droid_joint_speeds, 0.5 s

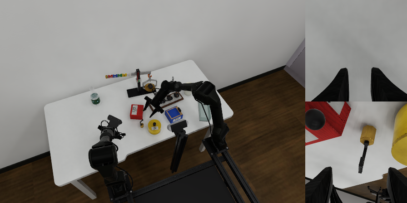R joints 28 117 -77 50 55 54, 317 1 109, -14 65 -74, -88 -43 -21, 50. L joints -9 82 -30 11 12 26, 292 251 87, 49 -6 -87, -66 -67 -32, 21. Camera -316 243 1181, 53 -23 -81, -40 -92 0

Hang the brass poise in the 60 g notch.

[0.03, -0.12, 0.19, 0.01, -0.37, -0.35, 0.48, -0.07, 0.10, -0.01, 0.27, -0.52, -0.29, 0.79]
